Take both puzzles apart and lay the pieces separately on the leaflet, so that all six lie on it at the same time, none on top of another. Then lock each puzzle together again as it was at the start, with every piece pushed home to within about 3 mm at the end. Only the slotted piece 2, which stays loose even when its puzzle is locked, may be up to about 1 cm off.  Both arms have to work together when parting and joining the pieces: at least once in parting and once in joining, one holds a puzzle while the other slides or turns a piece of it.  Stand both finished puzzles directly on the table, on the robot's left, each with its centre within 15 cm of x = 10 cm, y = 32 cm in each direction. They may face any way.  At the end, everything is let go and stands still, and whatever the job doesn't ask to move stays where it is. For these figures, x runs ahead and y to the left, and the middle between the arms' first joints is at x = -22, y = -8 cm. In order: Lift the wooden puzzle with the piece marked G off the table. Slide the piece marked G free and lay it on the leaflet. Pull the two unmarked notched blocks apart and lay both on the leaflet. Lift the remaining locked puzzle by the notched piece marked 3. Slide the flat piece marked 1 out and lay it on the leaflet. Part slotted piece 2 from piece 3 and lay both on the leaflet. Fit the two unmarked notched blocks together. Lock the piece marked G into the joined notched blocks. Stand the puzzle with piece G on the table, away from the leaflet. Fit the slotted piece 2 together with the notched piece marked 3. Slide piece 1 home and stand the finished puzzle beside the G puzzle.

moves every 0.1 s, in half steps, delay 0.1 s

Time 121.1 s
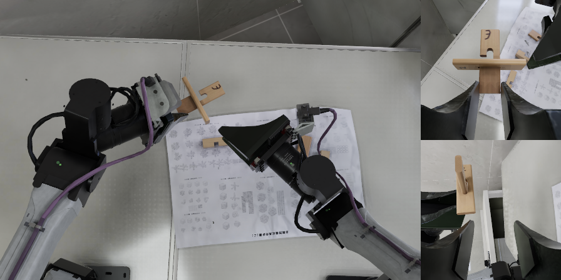C580 R501710292428513568511599493053 L484700300580539545549500413027

R480432504514486521500
R488438501514488517500
R490440503514490515500
R492442503514490515500
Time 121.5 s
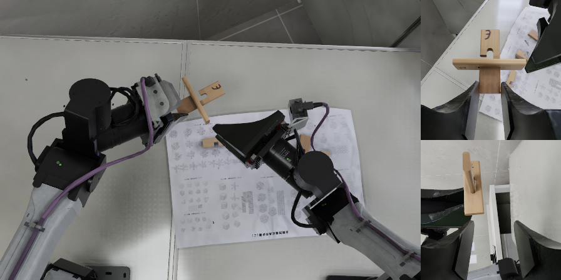C580 R499709292425511566508599493053 L484700300580539545549500413027

R492444505516492514500
R494446505515492512500
R494446505515492512500
R494446503513492513500
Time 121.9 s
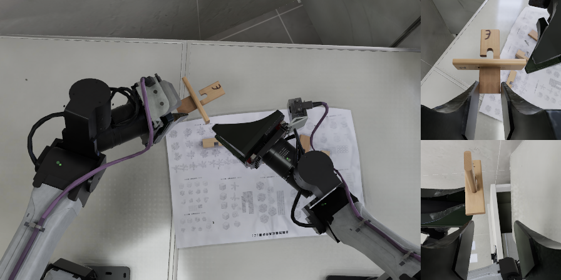C580 R499709293425510565507599493053 L484700300580539545549500413027

R494446503513492513500
R494446503513492513500
R494446503515492512500
R494446503515492512500
R494446503515492512500
R494446503513492513500
R494446503513492513500
R496452502513494511500
R496458500511494509500
